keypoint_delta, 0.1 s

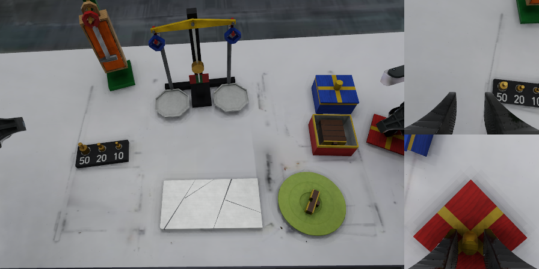R 375 539 328, -6 98 17, 96 1 29, 22. L -362 367 243, -13 79 60, 97 -1 23, 25. Camera 569, -6 85 52, 100 7 0

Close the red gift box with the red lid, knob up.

R500498500517501505483501495 L500500500505500501496500499
